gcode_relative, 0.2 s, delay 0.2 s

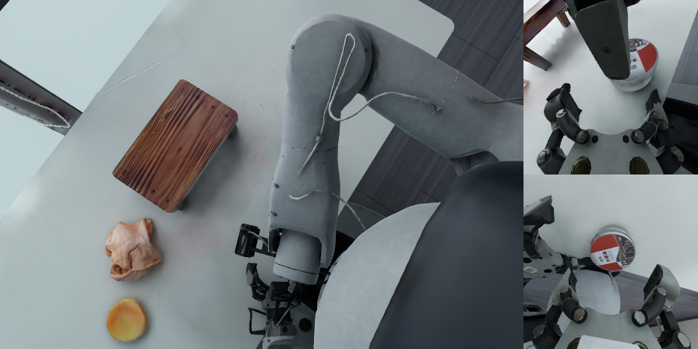R 170 -2 85, 0 -1 -100, 33 -94 0, 120. L 173 61 32, 54 -76 -36, -84 -47 -26, 120. Camera 249 3 917, 8 -13 -99, -85 -53 0

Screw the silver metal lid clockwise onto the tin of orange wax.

T1 G91 G1 X2.1 Y-0.4 Z-19.6 A-0.2 B-0.3 C0.1 S120.6
T2 G91 G1 X0.0 Y0.0 Z0.0 A0.0 B0.0 C0.0 S120.6
